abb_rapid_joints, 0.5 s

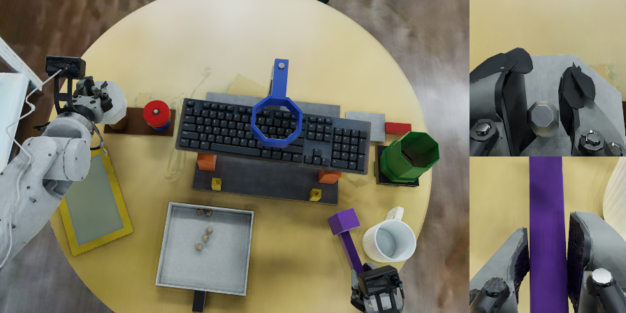R joints -116 -14 59 -123 -38 24 -8, 284 -245 59, 75 34 -57, 41 -91 0, 22. L joints 64 -45 -61 -87 38 23 -23, 587 394 154, 86 10 -50, 11 -99 0, 15. Camera 221 22 918, 31 5 -95, 16 -99 0
T_ROB_R: MoveAbsJ [-115.9,-14.3,59.0,-122.6,-38.2,24.5,-8.1], vmax, fine, tool0;
T_ROB_R: g_MoveTo 21.6;
T_ROB_L: MoveAbsJ [63.9,-44.8,-60.8,-86.7,37.7,23.1,-23.2], vmax, fine, tool0;
T_ROB_L: g_MoveTo 14.6;

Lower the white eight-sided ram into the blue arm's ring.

T_ROB_R: g_MoveTo 0.0;
T_ROB_L: MoveAbsJ [61.0,-40.3,-62.8,-94.2,36.2,26.2,-31.5], vmax, fine, tool0;
T_ROB_L: g_MoveTo 0.0;
